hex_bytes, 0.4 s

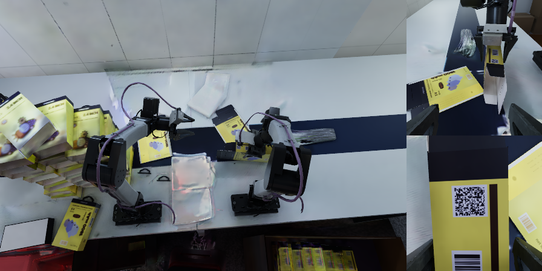R 193 874 383, -37 93 3, 12 1 99, 62. L -55 768 438, 97 23 0, 0 -1 -100, 59. Camera 968, -1 89 46, 100 1 0

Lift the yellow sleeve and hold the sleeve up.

8037E37F57D07FC7997DD800800800800800800552
